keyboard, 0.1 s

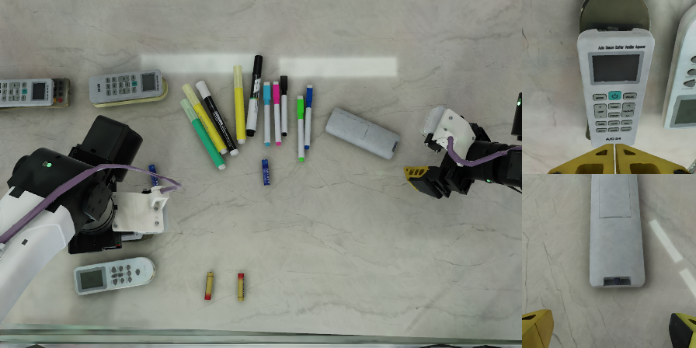R 245 796 194, -65 70 31, 46 4 89, 66. L -250 753 77, -21 98 -4, 11 -2 -99, 0. Camera 847, -1 98 20, 100 1 0

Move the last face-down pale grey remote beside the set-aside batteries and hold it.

-
